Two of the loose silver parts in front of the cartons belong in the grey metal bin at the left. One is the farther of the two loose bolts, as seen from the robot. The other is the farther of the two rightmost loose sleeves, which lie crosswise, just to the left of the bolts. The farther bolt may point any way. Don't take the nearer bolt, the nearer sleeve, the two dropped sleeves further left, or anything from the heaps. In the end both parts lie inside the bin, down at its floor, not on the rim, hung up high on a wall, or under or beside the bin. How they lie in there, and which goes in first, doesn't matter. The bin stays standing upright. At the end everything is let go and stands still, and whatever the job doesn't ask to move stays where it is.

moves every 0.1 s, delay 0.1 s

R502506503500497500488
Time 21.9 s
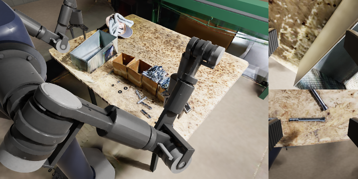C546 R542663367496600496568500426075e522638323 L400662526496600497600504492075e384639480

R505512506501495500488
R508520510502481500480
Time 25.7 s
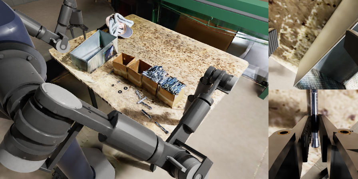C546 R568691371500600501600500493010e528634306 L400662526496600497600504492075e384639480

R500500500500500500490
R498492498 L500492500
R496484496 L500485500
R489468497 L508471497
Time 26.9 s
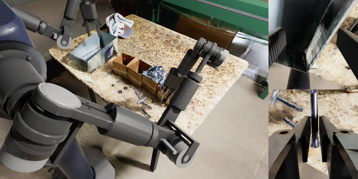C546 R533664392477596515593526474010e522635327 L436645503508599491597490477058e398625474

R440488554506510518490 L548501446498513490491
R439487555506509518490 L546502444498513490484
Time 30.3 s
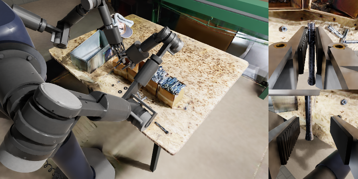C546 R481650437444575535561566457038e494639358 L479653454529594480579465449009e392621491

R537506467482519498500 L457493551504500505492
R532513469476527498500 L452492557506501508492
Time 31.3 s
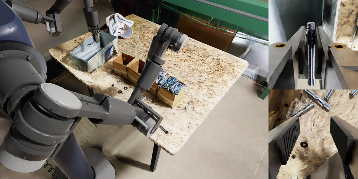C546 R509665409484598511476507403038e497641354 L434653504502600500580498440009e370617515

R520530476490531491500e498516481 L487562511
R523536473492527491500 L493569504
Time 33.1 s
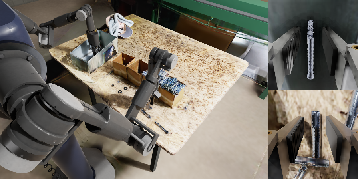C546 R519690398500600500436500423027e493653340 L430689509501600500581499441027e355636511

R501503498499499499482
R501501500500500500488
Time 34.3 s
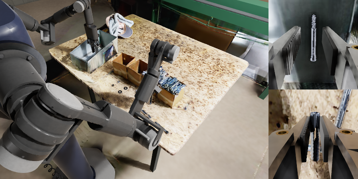C546 R518679399498600501442500419012e498648343 L428675509499600500581501441027e360629514

R483470528513476505500e512488505 L512435490500501498500e537475494
R483477528515475505500e510492500 L518442481499502498500e541477487
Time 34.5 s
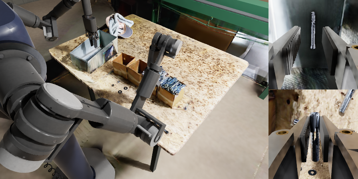C546 R514671405493599510457506410012e500645346 L429661508499600500581501441027e365624514

R484482526515474504500 L529458462496504496500
R482485528516475503500 L536469453494507494500
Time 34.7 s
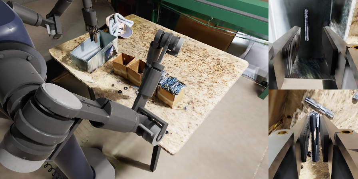C546 R510667411486597519475515404012e502644346 L433650503501600499580498440027e373620511

R481487529517476502500 L540484444492509493509
R480488529518476501500 L542493441492510492509
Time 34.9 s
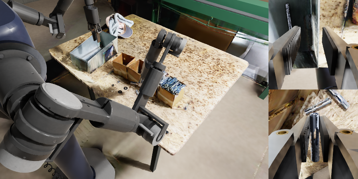C546 R506663418480594528494527404012e502644346 L441645493505600494576492436028e380618507

R479490528518477500500 L542499438491510492507
R479491528519477499500 L541501438491510492500e521507471
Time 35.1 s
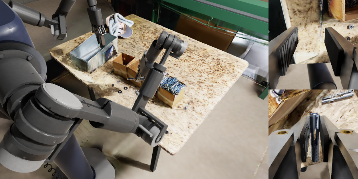C546 R502661424474590536511540409012e501645345 L450644481511599487571483432034e385618502

R478491530520478498500 L541502438492510492500
R477490531520479497500 L541502438493509492500
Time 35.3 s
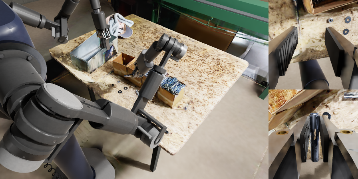C546 R496658432467582546530556423012e499646344 L461645465517596478563472427034e391619495

R475489534516484497500e495501503 L535502445495506495500
R472489538512489498500e493497511 L530502453497503497500e515489487
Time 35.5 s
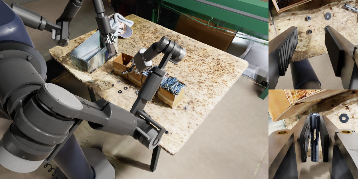C546 R492656438463578551539563432012e498647344 L467645456520595475559468426034e394619491

R479491528506493498500 L521501467e510484499
R485493517 L511500483
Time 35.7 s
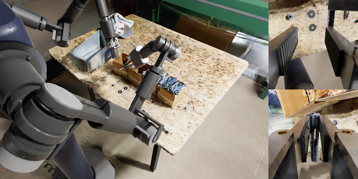C546 R487654445461575554545566440012e497646346 L473645447521594472557465426034e396618488

R493496509 L505500493
R497499503 L501500498e501495503
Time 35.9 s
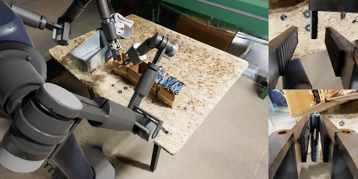C546 R485653448460575554546567441012e496645348 L475645444521594472557465425034e397616489

Le499496505
hold
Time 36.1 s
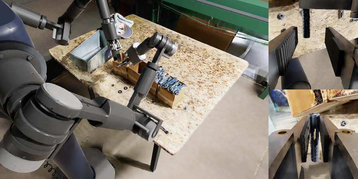C546 R485653448460574554546567441012e496645349 L475645443521594472556465425034e398615488

hold
hold
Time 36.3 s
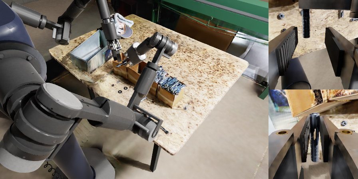C546 R485653448460574554546567441012e496645349 L475645443521594472556465425034e398615489

hold
L500505500
L499510501
L500518499e493502510
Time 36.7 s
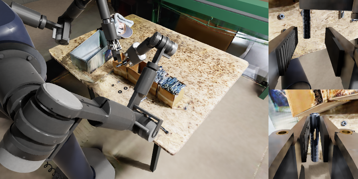C546 R485653448460574554546567441012e496645349 L475647443521594472556465425034e397615490

L501523497e492503510
L500520500501500501493
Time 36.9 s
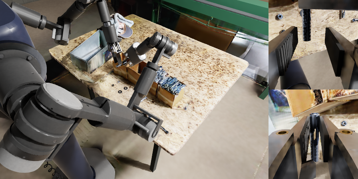C546 R485653448460574554546567441012e496645349 L476650442522593472556464425034e396616491

L501514498500500501493
L501507498500500500476
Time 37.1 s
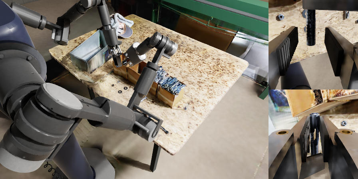C546 R485653448460574554546567441012e496645349 L476653442521594472556465425031e395617491

L500503499500500500483
L500501500500501500490e499496505
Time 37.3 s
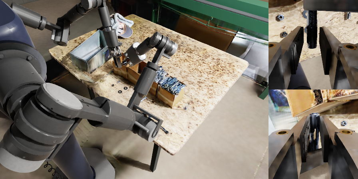C546 R485653448460574554546567441012e496645349 L476655442521594472557465425016e395618491

Le499496505
hold
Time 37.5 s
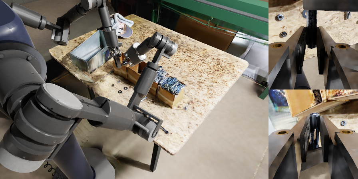C546 R485653448460575553546567441012e496645349 L476655442521594472556465425012e395617492

hold
hold
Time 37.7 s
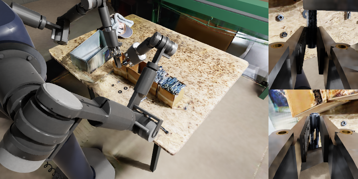C546 R485653448460575554546567441012e496645349 L476655442521594472556465425012e395617492

R500499500500500500528
R501499499500500500528
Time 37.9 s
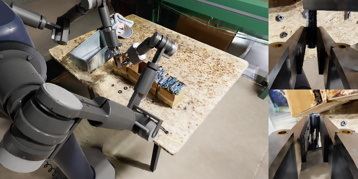C546 R485653448460575554546567441019e496645349 L476655442521594472556465425012e395617492

R503495496500500500521 L496499507
R505491493500500500505 L492498514
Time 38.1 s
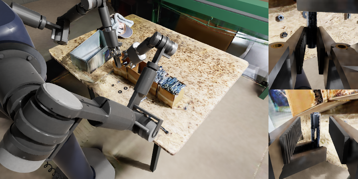C546 R485653448460575553546567441037e496645349 L476655442521594472556465425012e394617493

R511481487 L484496533501499501500
R516473481 L476493548501498501500
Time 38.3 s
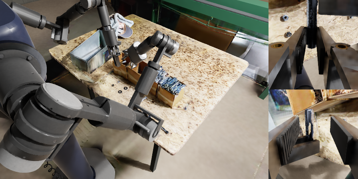C546 R486650446460574553546567441039e498644349 L474654446520594472556466424012e392617495

R515477485 L470491562504494504500
R511484491 L466491570507491508500
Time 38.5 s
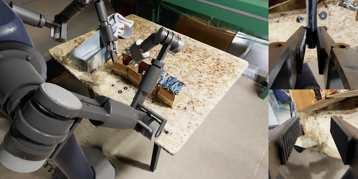C546 R489645442460574553546567441039e501642349 L468653457519595474558468425012e388616501

R505492496 L466490572508489509500
R502497499 L466489572509489509500
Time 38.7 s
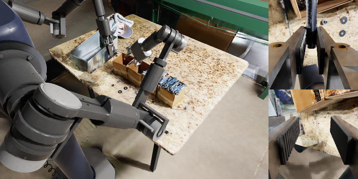C546 R490642440460574553546567441039e502641349 L460651471514597480564476427012e384613507

Re505499495 L465490572510489509500e485490517
Re506499495 L465491572510488508500e486494513
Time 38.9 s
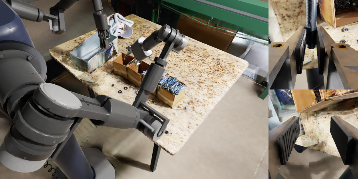C546 R490642440460574554546567441039e503641349 L453649486509599488571485431012e380610511

R501501499 L468503563508490506500
L469515560506492505500
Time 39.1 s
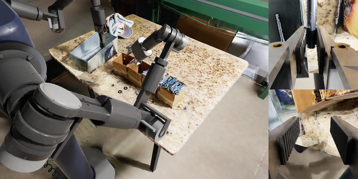C546 R490642440460574554546567441039e504640348 L446648500504600495577494437012e377609514

L475533546503496503500
L482548532e472529504
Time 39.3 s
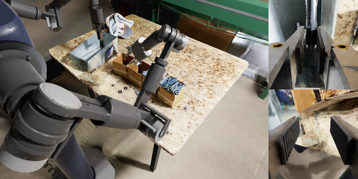C546 R490642440460574554546567441039e504640348 L441652511502600499580498440012e372610518

L489563515e478539493
L495572503
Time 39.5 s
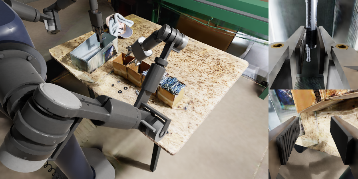C546 R490642440460574554546567441039e504640348 L438663517502600500580499440012e366616518

L496562499
Re505499495 L495548499
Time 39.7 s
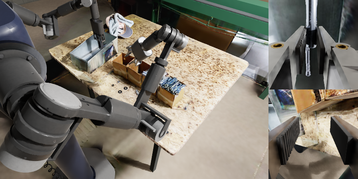C546 R490642440460574554546567441039e504640348 L438677517502600500580499440012e363623516

Re506499495 L497531499
R502501499 L497520499
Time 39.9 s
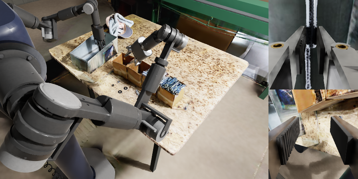C546 R490642440460574554546567441039e505640347 L437687517501600499580499441012e360627515

R501501500 L499510500e499508495
L500503500e501505496
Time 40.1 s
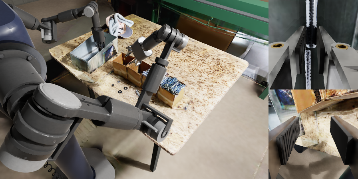C546 R491642440460574554546567441039e505640347 L437688518501600500580499441012e360629514

hold
hold
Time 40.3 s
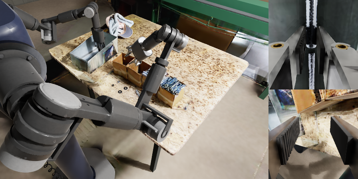C546 R491642440460574554546567441039e505640347 L436689519500600500581500441012e360629514

hold
hold
L500500500501500500517
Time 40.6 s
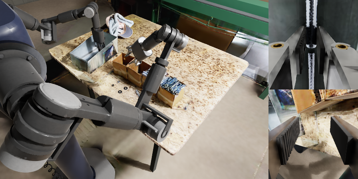C546 R491642440460574554546567441039e505640347 L436689518500600500581500441012e360629514

L500500500500500500517
L500500500500500500513
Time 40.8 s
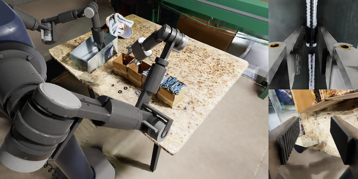C546 R491642440460574554546567441039e505640347 L436689519500600500581500441020e360629514

hold
hold
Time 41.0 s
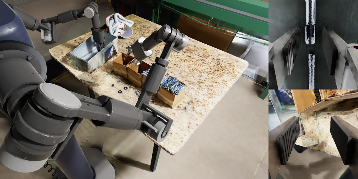C546 R491642440460574554546567441039e505640347 L436689519500600500581500441027e360630514

hold
hold
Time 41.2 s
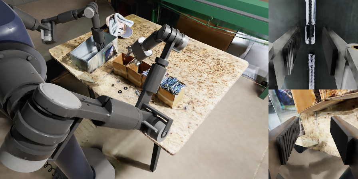C546 R491642440460574554546567441039e505640347 L436689519500600500581500441027e360629514

L500494500
L500487500
L501472500
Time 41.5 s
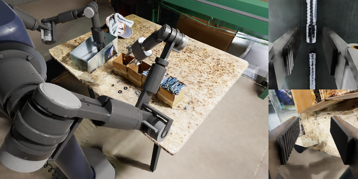C546 R491642440460574554546567441039e505640347 L436688518500600500581500441027e360629514

L501460500
L502445501
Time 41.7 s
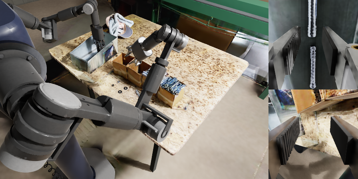C546 R491642440460574554546567441039e505640347 L435682518499600500581501441027e361626515

L502436501
L504441502e520477501
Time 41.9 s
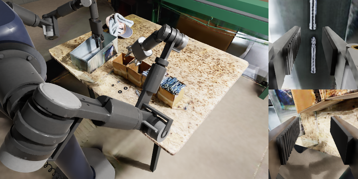C546 R491642440460574554546567441039e505640347 L435670518499600500581501441027e364622516

L504450501e520480498
L504466498
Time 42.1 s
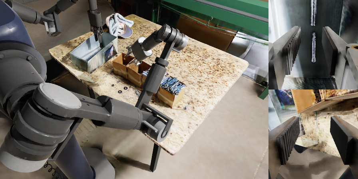C546 R491642440460574554546567441039e505640347 L435659519499600500581501441027e368617517

L503478500
L501490501
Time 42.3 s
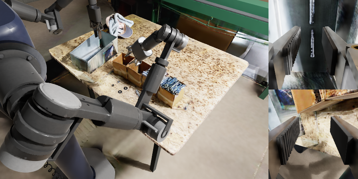C546 R491642440460574554546567441039e505640347 L436652518500600500581500441027e370614517

L501497501
hold
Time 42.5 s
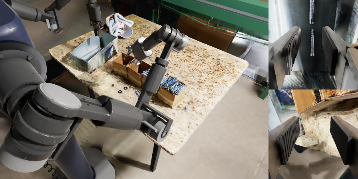C546 R491642440460574554546567441039e505640347 L436651519500600501581500441027e371613517

hold
hold
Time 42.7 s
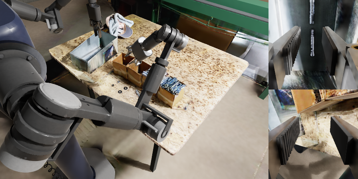C546 R491642440460574554546567441039e505640347 L436651519500600501581500441027e371613517

hold
hold
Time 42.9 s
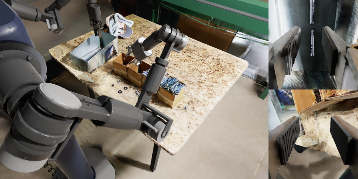C546 R491642440460574554546567441039e505640347 L436651519500600501581500441027e371613517

hold
hold
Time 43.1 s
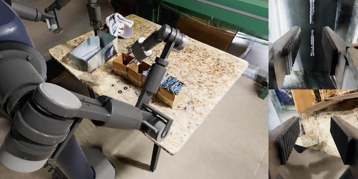C546 R491642440460574554546567441039e505640347 L436651519500600500581500441027e371613517

hold
hold
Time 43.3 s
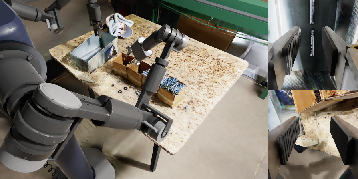C546 R491642440460574554546567441039e505640347 L436651519500600500581500441027e371613517

hold
hold
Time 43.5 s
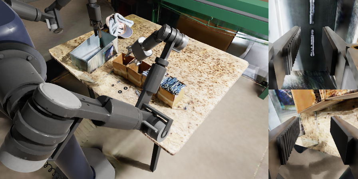C546 R491642440460574554546567441039e505640347 L436651519500600500581500441027e371613517

hold
hold
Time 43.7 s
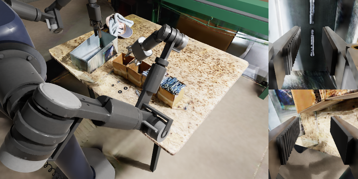C546 R491642440460574554546567441039e505640347 L436651519500600500581500441027e371613517

done
